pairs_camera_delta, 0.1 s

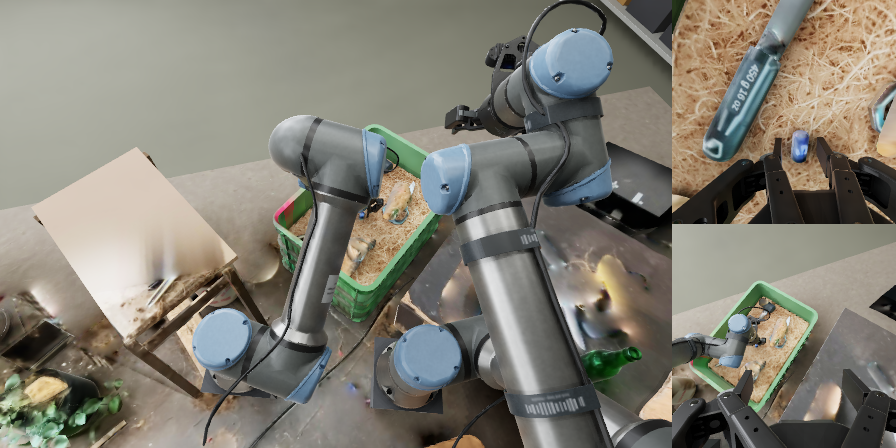R 272 -178 727, 3 0 100, 100 9 -2, 88. L 94 -39 1380, -3 50 86, 99 10 -3, 38. Camera 973, 2 -51 -86

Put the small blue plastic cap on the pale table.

L: position x=+0 y=+3 z=+5 grip=-38
